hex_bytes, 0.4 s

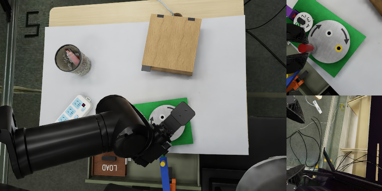R 560 670 323, -20 57 80, 97 0 24, 92. L -77 770 -57, 1 100 0, 68 -1 -73, 21. Camera 865, -17 98 10, 99 17 0

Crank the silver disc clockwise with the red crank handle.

8008008008008008000007E372D8007F7803804F00
